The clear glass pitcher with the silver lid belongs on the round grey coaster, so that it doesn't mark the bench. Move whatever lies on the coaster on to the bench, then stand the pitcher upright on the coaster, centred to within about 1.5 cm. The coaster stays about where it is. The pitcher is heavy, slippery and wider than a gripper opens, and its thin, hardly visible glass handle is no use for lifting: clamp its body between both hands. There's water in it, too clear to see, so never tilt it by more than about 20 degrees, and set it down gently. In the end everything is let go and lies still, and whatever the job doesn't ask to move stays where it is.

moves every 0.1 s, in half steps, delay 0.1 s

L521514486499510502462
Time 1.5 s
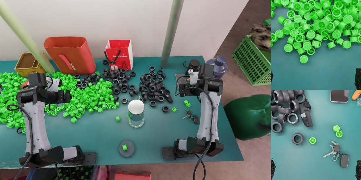C557 R575673361498590544600500505094 L397672350499588547600497508094

L540528470498520503462
L570546448496534505480
L591546434501546506500
L600548428502552507500
L599550430504554508500
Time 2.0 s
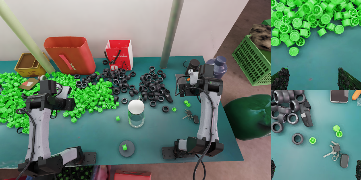C557 R575673361498590544600500505094 L408682342506591541600497491057

L597556433501554508500
L594558433501552508500
L594560433501550508500
L591560434501546506500
L590560435501542506500
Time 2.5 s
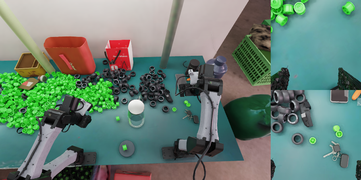C557 R575673361498590544600500505094 L430696326518593532587500451057

L589560440499538504500
L591560441500538503500
L592560442502536501500
L595562442499536502500
L599564442499536502500
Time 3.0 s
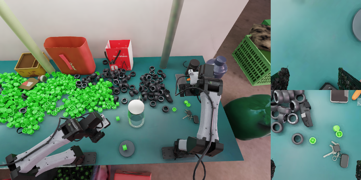C557 R575673361498590544600500505094 L450709310524595521563501423057

L602564445497538500500
L604566443497540500500
L593556450498534499500
L584544456498530496500
L553524473499518494500
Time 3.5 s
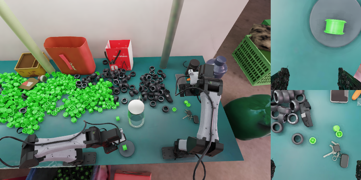C557 R575673361498590544600500505094 L468723298523597510538501407057

L530510487499508494500
L512500494
L502502494
L499502494
L498504493
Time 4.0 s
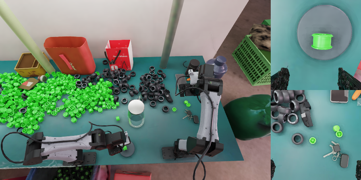C557 R575673361498590544600500505094 L474725296526596510534500406057

L496504492
L495504494
L495504494
L495504494
L495504494
L495504494
L495504494
L496502495
L498500496
L498500496
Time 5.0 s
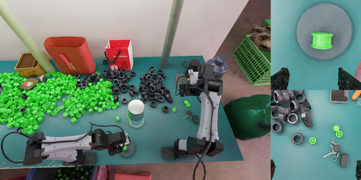C557 R575673361498590544600500505094 L473725296526596510533500406057

L498500496
L498500496
L498500496
L498500496
L500500497
L500498497
hold
L517516498
L531532499499502502500
L540548500
L540552500500502500500
L536542502
L533532503500500493500
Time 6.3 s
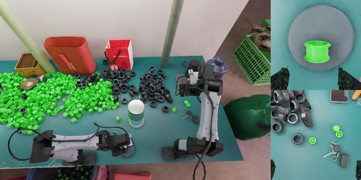C557 R575673361498590544600500505094 L477733296523597508531501405057

L526520505
L518518503
L513518503
L509524502
L507526500
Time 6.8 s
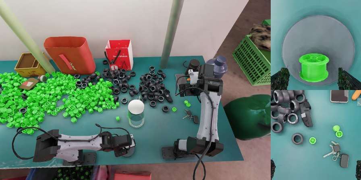C557 R575673361498590544600500505094 L480736296526596509531500405057

L507524500
L509522502
L507516500
L506512502
L504508501
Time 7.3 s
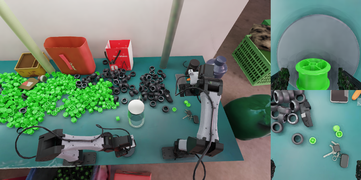C557 R575673361498590544600500505094 L481740296526596509531500405057

L504508501
L502508501
L500508500
L500508500
L500508500
L500508500
L500508500
L500508500
L500506500
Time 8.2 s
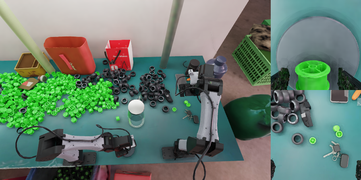C557 R575673361498590544600500505094 L481740296527596509531500405057

hold
hold
hold
L500500500499500502463
L500500500499500502463
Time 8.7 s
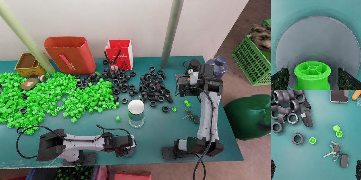C557 R575673361498590544600500505094 L481741296526596509532500405048

L500500500500500500480
L500498500500500500488
L500498500500500500488
L500498500500500500488
L500472500
L500446500
L480436520
L462430539
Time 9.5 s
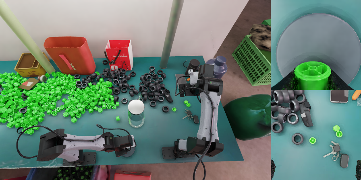C557 R575673361498590544600500505094 L481739296524597509532500405033

L452438546
L439456554
L430476549499510502490
L423488552498510503490
L440494529498512503490
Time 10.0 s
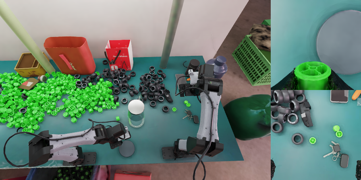C557 R575673361498590544600500505094 L472732307527596511537500407033

L446508522498514503490
L451516521497514500490
L449520527498512499490
L465508526501512496490
L491508516504514491490
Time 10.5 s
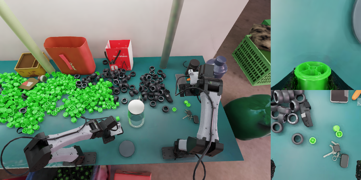C557 R575673361498590544600500505094 L460737313521597508536499407033

L504510508504512491490
L508514503503510490490
L508512506502506491490
L508512506502504491490
L506508505502504494490
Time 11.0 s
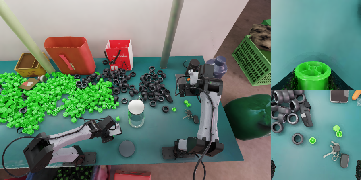C557 R575673361498590544600500505094 L459741314524597508532500405033

L505510504
L505512504
L505516504
L503510502
L505502504500504497536
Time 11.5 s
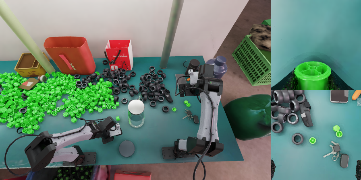C557 R575673361498590544600500505094 L459744314524597508532500405033

L505498504501504496536
L503498502500504497523
hold
hold
hold
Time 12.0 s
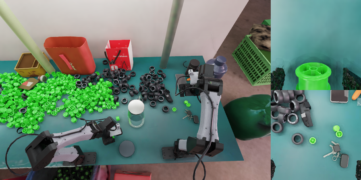C557 R575673361498590544600500505094 L459744315525596509532500405067

hold
hold
hold
hold
hold
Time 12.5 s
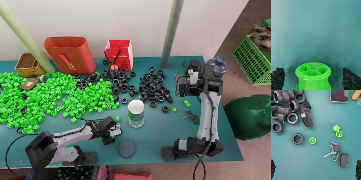C557 R575673361498590544600500505094 L459744315526596508531500405067

hold
hold
R485518506498490506500
R470536513497478510500
R444562520495460519500 L502472504
R421576528498446526500 L505446504500500497500
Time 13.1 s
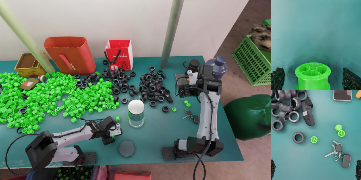C557 R574677361495591541600502509094 L459744315526596508531499405067

R404582527502438534500 L528422519498514483500
R397582527504434538500 L551408532497528468500
R393576519510434543500 L563420543500540457527
R390570512514436544500 L568436542501550453527
R387566499518436549500 L566456543505554451514
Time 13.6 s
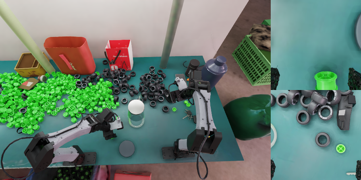C557 R559696363465589529589522541094 L466732322540592504522495402086

R388562492521438551500 L570456551514554445500
R389556481523442555500 L569448561525552438500
R389552473526444558500 L568442569533552434500
R390542459528448562500 L560442573540548435500
R394536451529450565500 L554442574545546434500
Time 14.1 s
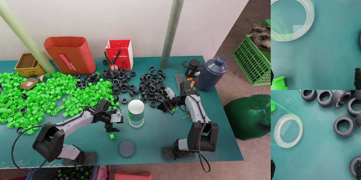C557 R541713357434573517561540568094 L473729333564576495495498400093

R397528437530454566500 L547444571551544436500
R401520429531456569500 L542444570553542437500
R409504435528464562500 L542450560550534445500
R419490448526472555500 L545456547546530452500
R447476477520484540500 L537462528534522465500
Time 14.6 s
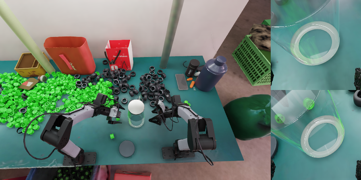C557 R523725342412547503527546584094 L479726345584554495479525406093

R469468494514492528500 L527466518523514477500
R484462508511496521500 L517472511514510485500
R490468500505496516500 L512478507508506489500
R490474493502496514500 L509482504504504491500
R493476490499496512500 L509484504503504492500
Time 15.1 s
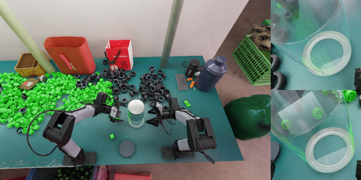C557 R519724342407538503520542589094 L482723348589546495476538411093

R493478490499496512500 L508486503502504494500
R493480487497496510500 L508488503502504494500
R493480487497496510500 L508488503501504496500
R493480487497496510500 L508488503501502496500
R493480487499496512500 L508488503
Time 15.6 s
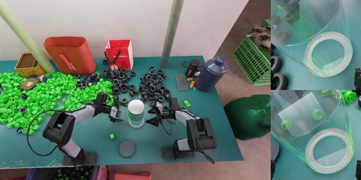C557 R519724342407537503520542589094 L482723348589545495476539411093

R493480487499496512500 L508488503
R493480487499496512500 L508488503
R494480485497494510500 L508488503
R494480485497494510500 L506488502
R494480485497496510500 L506490502
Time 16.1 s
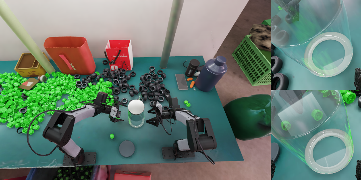C557 R519723342407537504520541589094 L482722348589545495476539411093

R493480487497496510500 L506492502
R494480485497496510500 L504494501
R494482485497494510500 L504496501
R494482485497494510500 L504496501
R494482485497494510500 L504496501
R494482485497496510500 L504496501
R494482485497496510500 L503496500
R494482485497496510500 L503496500
R494482485497494510500 L503496500
R494482485497494510500
R487482490497496513500 L512498501498502496500
R482482494496498515500 L519498502496504495500
R478482496498498516500 L523498503498504493500
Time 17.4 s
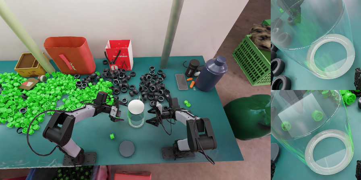C557 R518723342407536504520541589094 L483722349590543495476540412093

R478480496498498516500 L522498501496502495500
R477478497499498517500 L524496495498504493500
R477480497499498517500 L524496491498504493500
R475480496499498517500 L524496491498504493500
R480480497501498516500 L522498491496504495500
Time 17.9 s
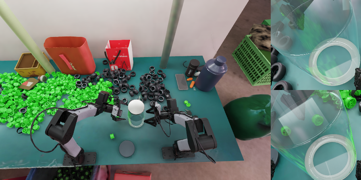C557 R515723343405532506520542588094 L486721350592539494476541412093

R485482496500496513500 L514502491
R491484496500496510500 L509504492
R492488494498494509500 L506502492
R493492490497494508500 L506502492
R494494485495494506500 L506502492
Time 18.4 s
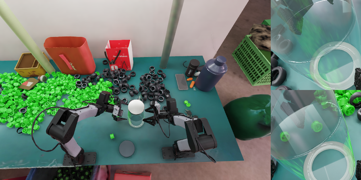C557 R514722344405529508520541589094 L487721349592538493476541412093

R494494485495494506500 L506502492
R494494485495494506500 L506502492
R494494485496492505500 L505502494
R494494485496492505500 L504502495
R494494485496492505500
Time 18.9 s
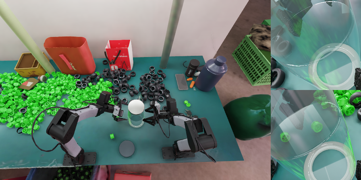C557 R514722344405529508520542589094 L488721349592538492476540412093

R494494485496494505500
R495494486496494505500
R495494486496494505500
R495494486496494505500
R495494486496494505500
R495494486496494505500
R495494486496494505500
R495494486496494505500
R497494488496494505500
R497496490496494505500
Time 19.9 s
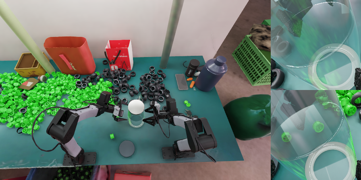C557 R513721343404528507519542589094 L488721349592538492476540412093

R498498493
R499498494
R498500496
hold
hold
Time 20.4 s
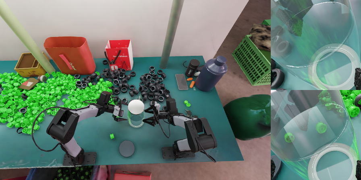C557 R513721343404527505517543589094 L488721348592538492476540412093

R496502499 L504502498
R491502498499500502500 L507502498
R489502502 L510502497
R488502503 L510502497
R490502507 L508502499
R491502508 L507504500
R490502507 L511502498501500498500
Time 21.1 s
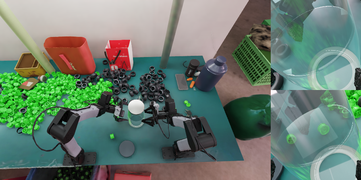C557 R511721342403525504515544589094 L490721348592537491475540412093

R488500506 L514500495
R486498505504500501500 L518494489505506496500
R486496505 L523486483508510493500
R484490505506498502500 L532476471513516487500
R481486505508496503500 L541464463516524482500
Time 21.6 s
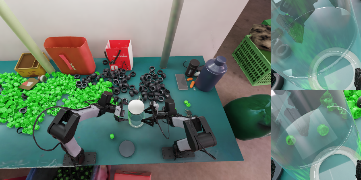C557 R511721342403525505516544588094 L491721348593537491476540411093

R476474505512492507500 L549442452523532473500
R472460504516488509500 L559420442530542465500
R470446503523484513500 L565398434537548455500
R466432502529478517500 L571376426543556447500
R464418500533476520500 L572356422549560442500
R461404498539472522500 L573338417553564437500
R462388496537472524500 L572324416553564437500
R464372495537474524500 L572310416553564437500
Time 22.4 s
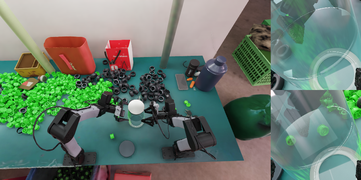C557 R510721342403525505516544588094 L491721348593536491476540412094

R464358495536474522500 L570296415552562439500
R464346495537472524500 L567280415552562439500
R461344498539472525500 L565280419553560440500
R462350496541470526500 L563284417555560438500
R462364496541470526500 L563296417555560438500
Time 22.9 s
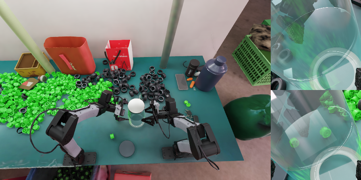C557 R511716341404526505518546587094 L491716347593536489475539412094

R462374496541470526500 L563306417555560438500
R462378496543470526500 L563310417555560438500
R462378496543470526500 L563312417556560437500
R463378499545470527500 L565310419556560437500
R463378499545472527500 L565310419556560437500
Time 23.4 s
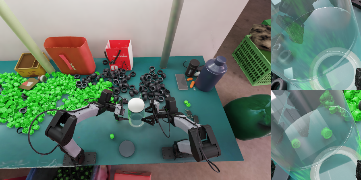C557 R511714341404527505517547586094 L491715347593536489475538411094

R463378499545472527500 L565312419556560437500
R464378498545472527500 L565312419556560437500
R460378487544468528500 L561306411559556436500
R458378476541464529500 L558304404563554435500
R455380460541458529500 L553300392565546434500
R452384448538452529500 L549300384567540435500
R452388441535448530500 L546296384568534434500
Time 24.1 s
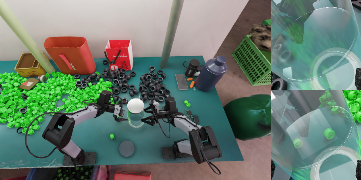C557 R510713339404526502515547587094 L490713345593536492477539411094

R455390440534448531500 L547292390572532432500
R456390442533450533500 L544284396576530430500
R458390440532450534500 L544274403579526427500
R459390438530450536500 L543264407581524423500
R459392438529450535500 L541256410583522420500
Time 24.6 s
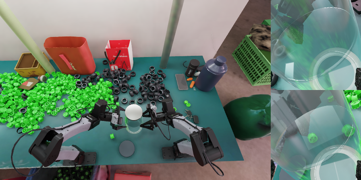C557 R507713330404526489502547588094 L487713333592538503487538409094

R461394440528452536500 L539252416582518419500
R462396441526452535500 L538248421580516418500
R464396442525454537500 L536240427580514415500
R464396442524454538500 L533234430578512414500
R464396445524454538500 L530224435576508410500
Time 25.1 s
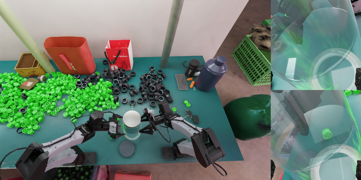C557 R503713321406525476490547588094 L483713321591539515499538408095

R464398445522456537500 L527216438576506407500
R466398446521456539500 L526212442573506405500
R468398450521458539500 L524206448571504401500
R468398453521460539500 L524204453566502397500
R468398456521460539500 L520202457563502395500
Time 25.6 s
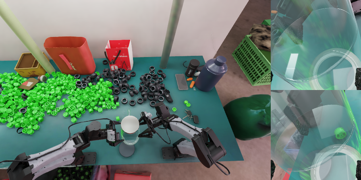C557 R501713315409525467482547587094 L481712314589540523506539408095

R469398459521462539500 L519200462559500394500
R469398459520462540500 L518198466555500391500
R469398461520464540500 L517198471551498390500
R468398463520464540500 L515198474548496388500
R470398464520464540500 L515200477543494387500
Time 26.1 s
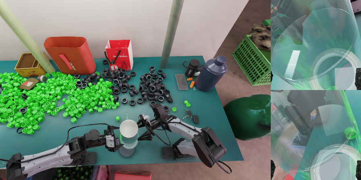C557 R499713310411525461475546585094 L480712307587540529512539409095

R470398464520464540500 L515202481539494386500
R468398466518466542500 L514206485533492387500
R470398467517466541500 L514210488531490387500
R470398467517466541500 L513216490525488388500
R470400467517466541500 L515222494522486389500
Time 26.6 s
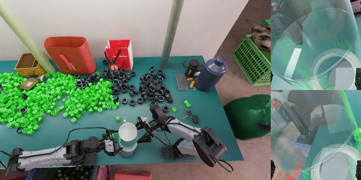C557 R498712307414525456470546584094 L479712302585540533517539410095

R470400467517468541500 L515228497518484391500
R469400469517468541500 L516236499513484394500
R469400469517468541500 L517248501509482396500
R469400469515468539500 L520258503505480401500
R470400467514468541500 L520268503502478406500
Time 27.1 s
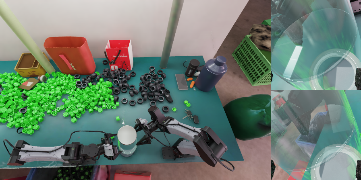C557 R497712303416525452466545582094 L478712298584540538521540411095

R469400469514468541500 L522278504498476408500
R469400469514468541500 L522286507495474411500
R470402467514466541500 L522292507493472414500
R469402469514466541500 L521302509492470418500
R467402467516466542500 L520312510489466422500
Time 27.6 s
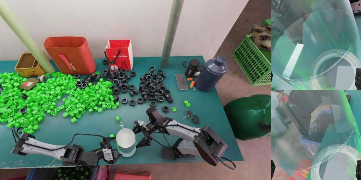C557 R496713299419525448462546581094 L477712293583538542526540412095

R467400470514468544500 L519314515490466424500
R468396473514470544500 L520318520490466427500
R470396480513472545500 L521316526490468427500
R473396482513472545500 L524316528490472427500
R474398485513474545500 L524318531490472427500
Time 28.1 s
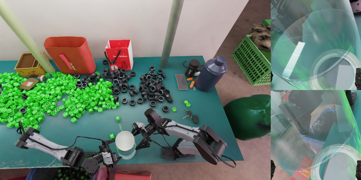C557 R495713297420526445460546580094 L476712291581538544529540413095

R474398485514474544500 L524318531490472427500
R475398483514474544500 L524318531490472427500
R475398483514472544500 L525318529493474427500
R475398483514474544500 L525318529493474427500
R475398483514474544500 L525318529493474427500
R475406486512472544500 L523322533491472426500
R476414489510472543500 L523328535491470423500
R476422489510470543500 L523334535491470423500
